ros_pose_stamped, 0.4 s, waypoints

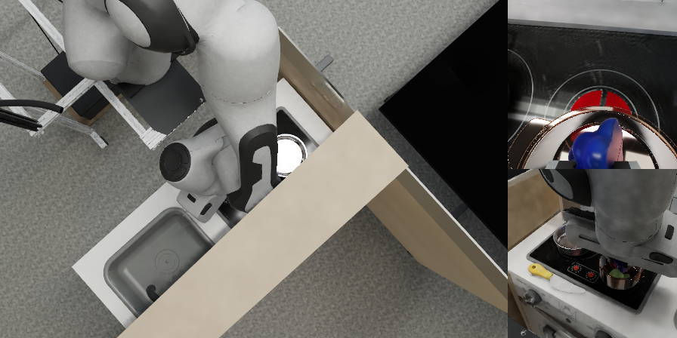R 369 -40 42, 31 16 -94, 19 -98 -11, 17. Camera 418 -10 1217, -4 2 -100, 67 74 -1
pose: {position: {x: 0.3688, y: -0.0397, z: 0.0418}, orientation: {x: -0.980, y: -0.084, z: -0.166, w: 0.068}}
gripper: {position: 0.0172}

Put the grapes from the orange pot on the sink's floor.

pose: {position: {x: 0.3665, y: -0.0397, z: 0.0411}, orientation: {x: -0.980, y: -0.084, z: -0.167, w: 0.071}}
gripper: {position: 0.0000}
